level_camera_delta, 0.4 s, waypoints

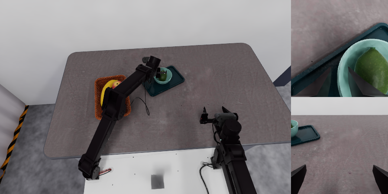R 338 737 394, -1 26 96, 100 -1 1, 92. L 41 794 686, 17 74 65, 99 -14 -10, 23. Camera 862, -1 84 54, 100 2 0

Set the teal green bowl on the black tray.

R500500500 L491424481501500500547
